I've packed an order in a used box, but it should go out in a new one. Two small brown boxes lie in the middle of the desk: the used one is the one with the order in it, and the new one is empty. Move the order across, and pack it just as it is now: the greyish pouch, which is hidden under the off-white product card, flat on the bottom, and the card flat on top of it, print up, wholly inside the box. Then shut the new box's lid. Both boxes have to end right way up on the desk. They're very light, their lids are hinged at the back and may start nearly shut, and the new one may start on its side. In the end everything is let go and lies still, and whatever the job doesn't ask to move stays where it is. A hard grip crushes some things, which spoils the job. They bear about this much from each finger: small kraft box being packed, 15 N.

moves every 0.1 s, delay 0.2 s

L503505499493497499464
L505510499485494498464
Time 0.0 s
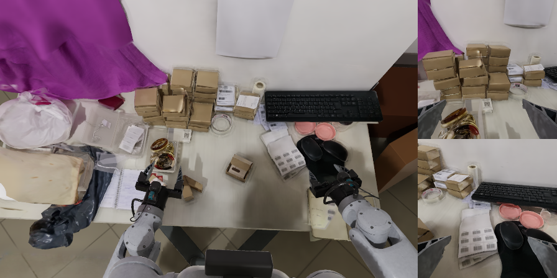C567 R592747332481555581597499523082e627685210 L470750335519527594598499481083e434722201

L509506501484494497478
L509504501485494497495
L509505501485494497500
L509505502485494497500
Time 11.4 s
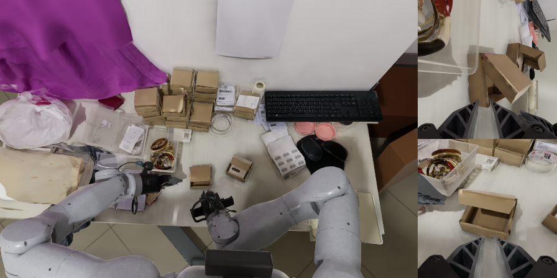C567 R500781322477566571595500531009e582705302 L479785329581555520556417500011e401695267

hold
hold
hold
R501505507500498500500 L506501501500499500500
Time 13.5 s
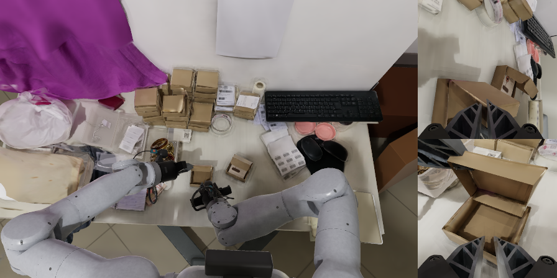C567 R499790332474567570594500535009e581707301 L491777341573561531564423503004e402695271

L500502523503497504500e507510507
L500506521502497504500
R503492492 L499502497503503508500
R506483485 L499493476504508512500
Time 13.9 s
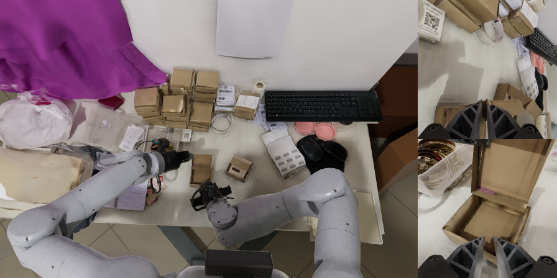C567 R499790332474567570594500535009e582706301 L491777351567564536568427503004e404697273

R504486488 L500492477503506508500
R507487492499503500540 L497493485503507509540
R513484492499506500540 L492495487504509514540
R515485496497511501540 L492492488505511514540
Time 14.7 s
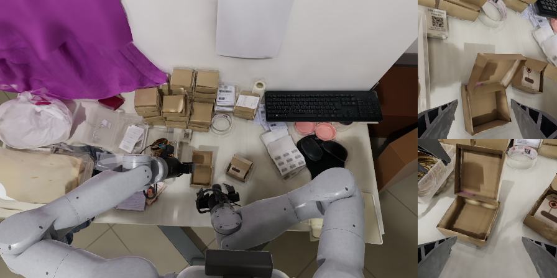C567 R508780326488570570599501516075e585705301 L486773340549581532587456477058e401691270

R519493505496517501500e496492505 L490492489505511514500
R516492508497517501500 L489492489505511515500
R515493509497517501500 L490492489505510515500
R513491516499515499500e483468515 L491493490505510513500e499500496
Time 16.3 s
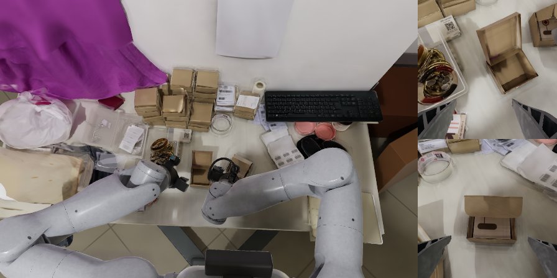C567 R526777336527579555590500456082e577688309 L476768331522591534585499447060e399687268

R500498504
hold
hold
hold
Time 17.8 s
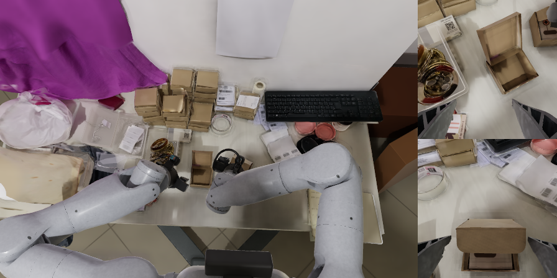C567 R531777345529576558589500454082e575682310 L476768331522591534585500447060e399687268

R504502505e495496501
R502501503e495495501
R501499506
R502500506501500499500
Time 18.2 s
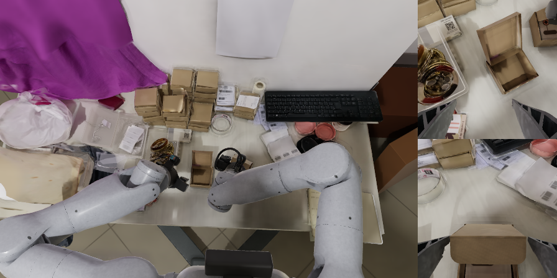C567 R533778347530575559589500454082e575682310 L476768331522591534585500447060e399687268

R502501503501500499495
R500500501500500500495
R500500500500500500493
R500500500500500500493
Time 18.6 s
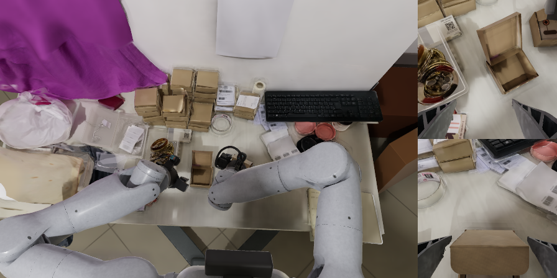C567 R533778349531574559589500454080e574681310 L476768331522591534585500447060e399687268

R500500500500500500493
R500500500500500500495
R500500500500500500495
R500500500500500500506
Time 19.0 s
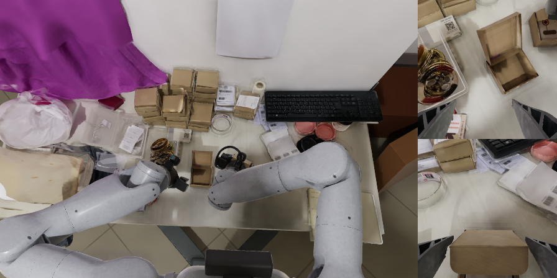C567 R533778349531574559589500454077e574681310 L476768331522591534585500447060e399687268

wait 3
R501497501497500502500
R501493502494500503500
R503491504489501505500
R503490507486501508500
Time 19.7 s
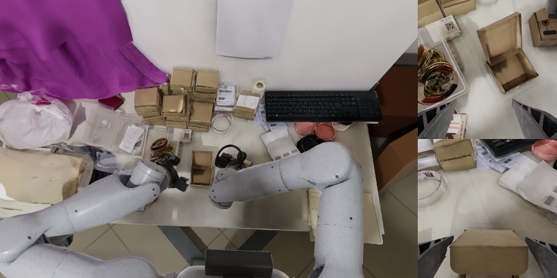C567 R533778349529577557589500455077e576680310 L476768331522591534585500447060e399687268

R505491510485501509500
R506493511485501508500
R506495511485502508500
R506496511485502508500
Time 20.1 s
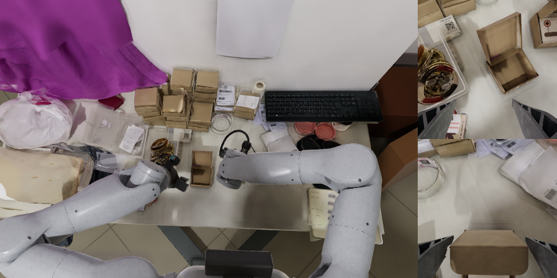C567 R534776350520590539590499456077e586678308 L476768331522591534585500447060e399687268

R506498511486502508500
R505500510485501508500e510520494
R504501509487501507500e507525495
R503504506489503506500
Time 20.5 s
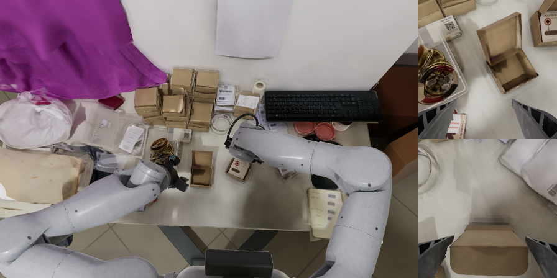C567 R536774353509598518590499456077e591679306 L476768331522591534585500447060e399687268

R501503502493501503514
R500500502498500501507
R498500499500500501505e501504499
hold
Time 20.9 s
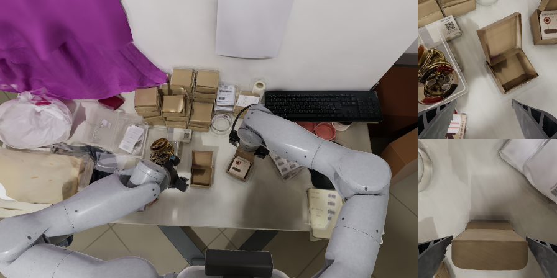C567 R537775356503600506589500454080e592685304 L476768331522591534585500447060e399687268

hold
hold
R499490500503500499500
R499481500505500497500
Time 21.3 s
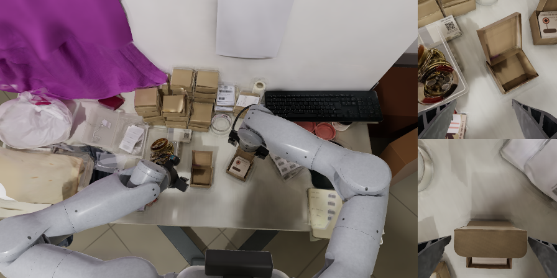C567 R537775356503600506589500454082e593685304 L476768331522591534585500447060e399687268

R500473502509500495500
R500468503513500495500e509492497
R500480501508499497500e507498497
R499494499
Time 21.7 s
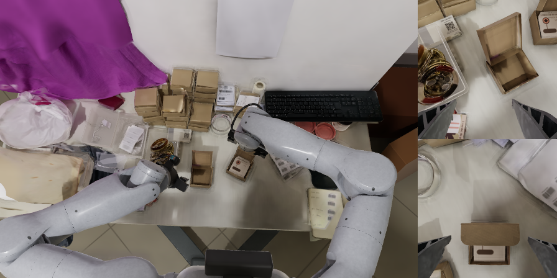C567 R537767356509598515589499454082e594682304 L476768331522591534585500447060e399687268

hold
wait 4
R508500492501495500495 L514504503
R516501484503490500495 L528508506
R522502480503489500493 L539510506500500500500
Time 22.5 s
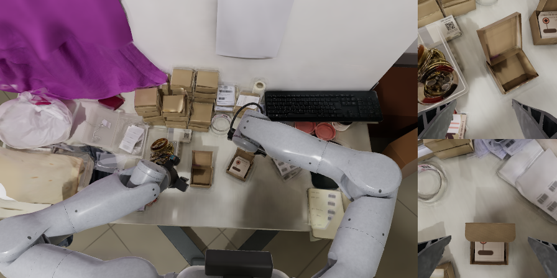C567 R537764355510598520590500455082e597682303 L477768331521591534585500447060e400688269

R523502480503489500493 L538512505
R523502481503490500493 L539512504500500499500
R523502480502490500493 L538512505
R523502480503490500493 L538511504499499499500
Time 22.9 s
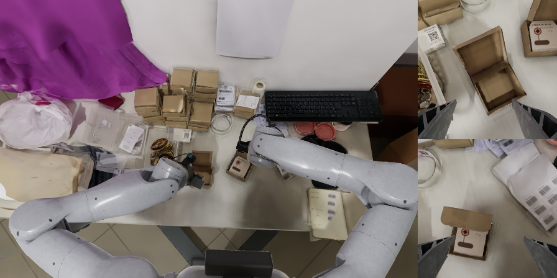C567 R544765348506596526596502471072e607680296 L490771334520591535586501448060e407695280

R523501480503490500493 L537511505
R523502479502489500493e525492473 L537512505
R523502480503490500493 L537512504500499500500
R524501480503490499493 L537511504
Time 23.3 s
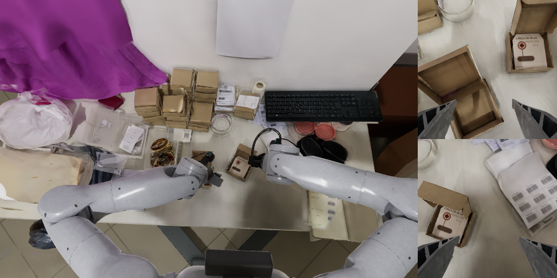C567 R553766340502595531599502487063e618679286 L504776337521591536586500450060e418702289

R523501479502490500500 L538511504499499500500
R522502479503490500500 L537512505e534521511
R522502480503491500500 L536511504e533520508
R519502482501493500500 L531509502499499499500
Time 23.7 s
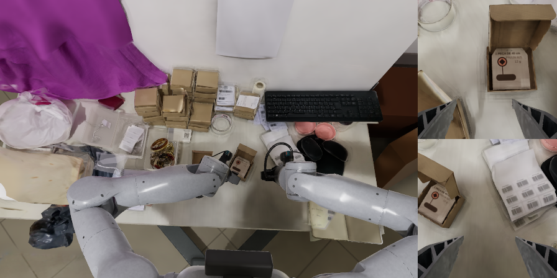C567 R561766332497594535600501504055e626677273 L518780339519591536587501452060e430709296

R515501487501495500500 L524506503
R512501489502495500500 L513504501
R511501489501495500500 L504502500
R511501489500496501500 L501501499
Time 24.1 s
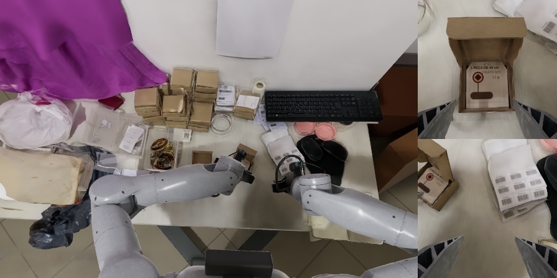C567 R567767326494592538599500516055e632677260 L528783341519591536588500452060e440714298

R509501492501497501500 L501500498
R507501494501498500500 L501500498
R505501494500497500500 L501501499
R504501494
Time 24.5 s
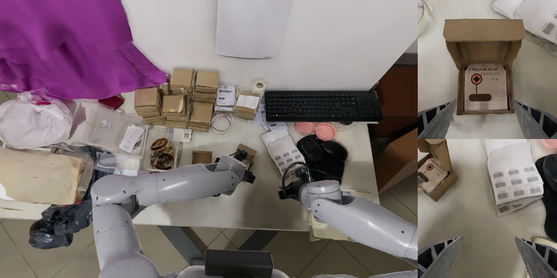C567 R571767322491592539598500522055e634677252 L529783341519591536588500452060e441714299

R505501495501498500500
R504500495
R503501494500498501500
R501501497
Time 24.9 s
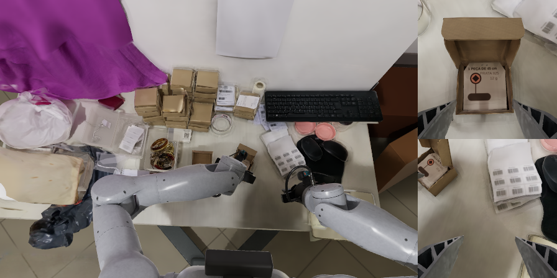C567 R573767321490591540597499526055e634677248 L529783341519591536588500452060e441714299

R501501498
hold
hold
hold
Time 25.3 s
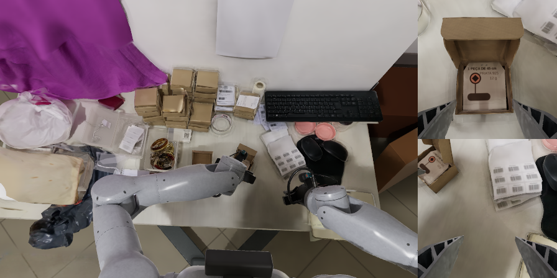C567 R574767320489591540596500527055e634677245 L529783341519591536588500452060e441714299

hold
L501501502
L502503504
L502503504
L502504504
L503504504
L502504503
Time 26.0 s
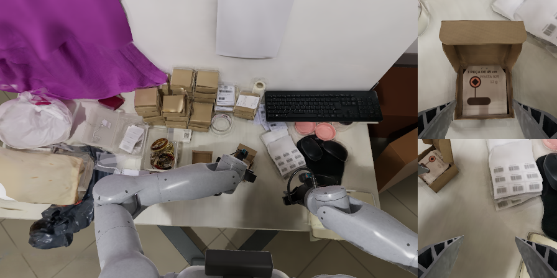C567 R574767319488591540596500527055e634677245 L530784342519591536588500453060e442714299

L502504503500499500500
L502505504
L502504503
L501505503
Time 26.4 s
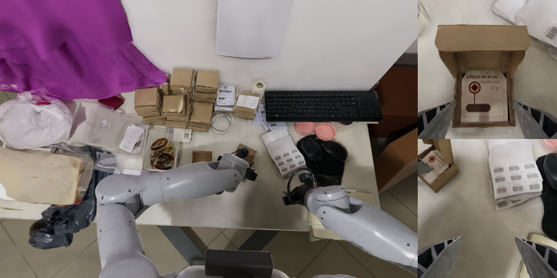C567 R574767319488591540596500527055e634677245 L531786344519591536588500453060e444715299

L501506503
L501506501
L501506500
L500507500
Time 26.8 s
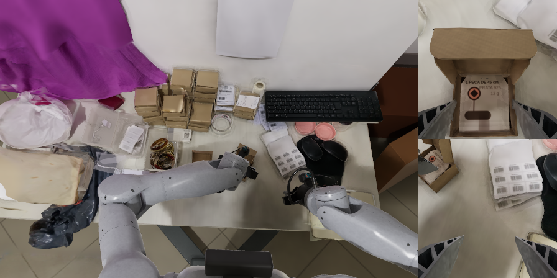C567 R574767319488591540596500527055e634677245 L532787345519591536589500454060e445715299

L500506500
L500507500
L500508500
L499507500
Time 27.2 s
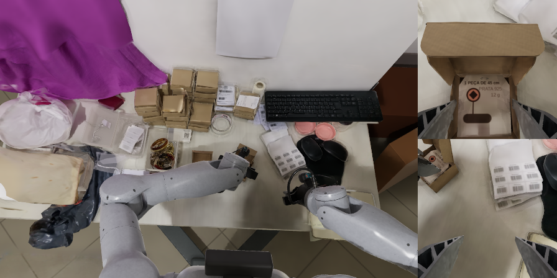C567 R574767319488591540596500527055e634677245 L532790346519591536589500454060e446716299

L500503499500500501495
L500501499500500500495
L500501499500500500495
L499501499500500500495
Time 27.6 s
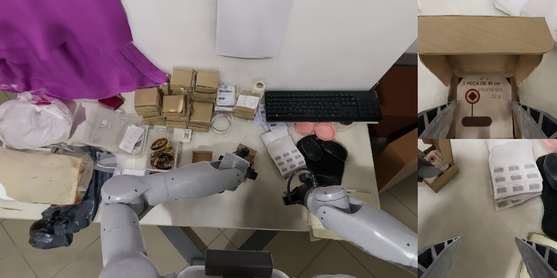C567 R574767319488591540596500527055e634677245 L532791346519591536589500454058e447716299

L499501499500500501495
L499501500500500501495
L500501499500500500508
L500500500
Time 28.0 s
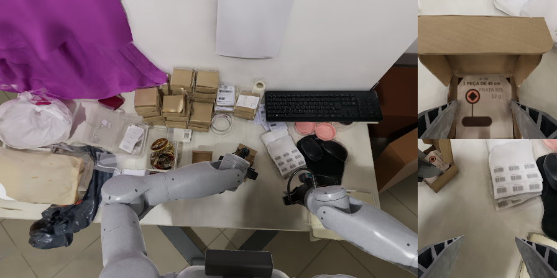C567 R574767319488591540596500527055e634677245 L532791346519591536589500454057e447716299

hold
hold
L500490500
L499480499
R488504505500506500500 L493475490
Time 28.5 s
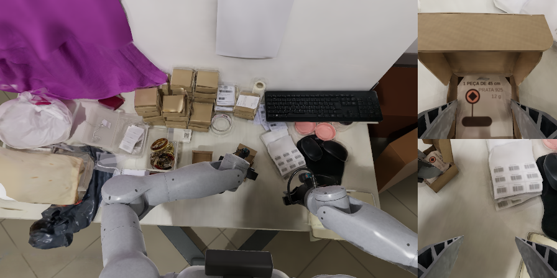C567 R574767319488591540596500527055e634677246 L532791345519591536589500454057e446716299

R477509510500512500500 L487477481
R473510509499509499500 L487484479
R473510508499508499500 L480487484
R472509511500509500500 L471488488500499500500
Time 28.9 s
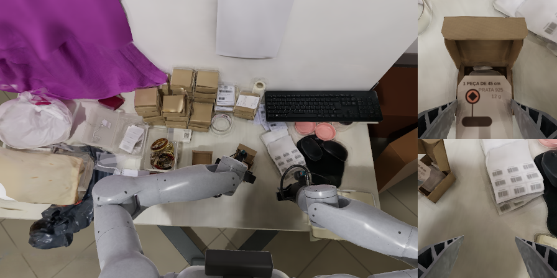C567 R569769322493591541599500516055e633678256 L528783340519591536589500454057e440714298

R471509510500509500500 L467488491
R472510510500509500500 L467488492500498500500e471494482
R471510509500510500500 L466489493e470493480
R472510509500510500500 L466490494500497500500
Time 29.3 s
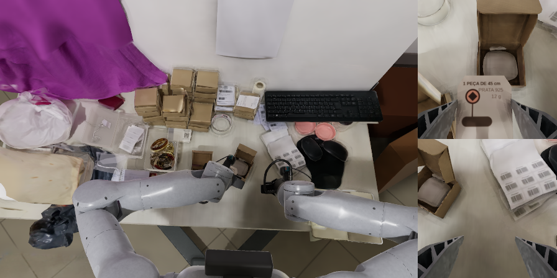C567 R559773326500591541600500500055e626681273 L517779335518591536589500454057e430711294

R470510509500510500500 L466490494
R471510510499511500500 L465489494500498500500
R470510509499510501500 L465489494
R471510510500510501500 L465490494501498500500
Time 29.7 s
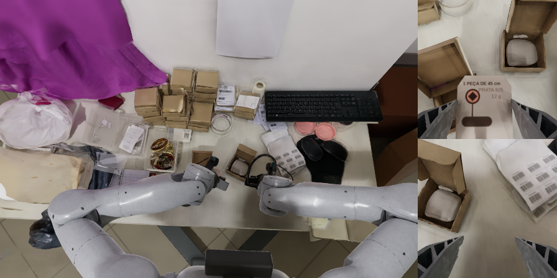C567 R550776331507591541599499483055e615686287 L504775332517592536590500457057e418707286

R471510509500510500500 L464491495
R471509509500510500500e462507523 L464493494500498500500
R471509509500511500500e461504521 L463494495500497500500
R472508512500511500500 L463495494
